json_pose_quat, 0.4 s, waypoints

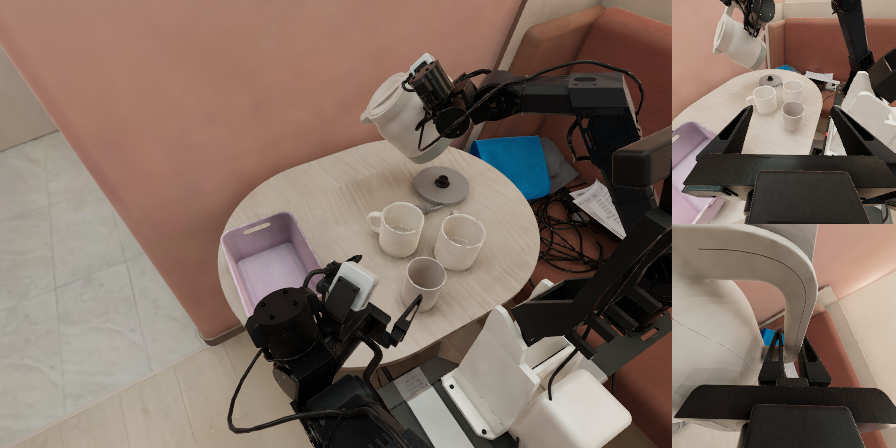R 484 -175 283, 73 -66 -19, -33 -58 74, 15. L 172 188 235, 40 -91 -13, -91 -40 0, 101. Camera -39 373 682, 58 -29 -76, -46 -89 -1
{"right": {"position": [0.484, -0.175, 0.283], "rotation": [0.455, 0.770, 0.046, 0.446], "gripper": 0.015}, "left": {"position": [0.172, 0.188, 0.235], "rotation": [0.360, 0.631, -0.411, 0.551], "gripper": 0.101}}

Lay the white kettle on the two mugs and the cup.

{"right": {"position": [0.485, -0.174, 0.276], "rotation": [0.457, 0.772, 0.053, 0.439], "gripper": 0.000}}
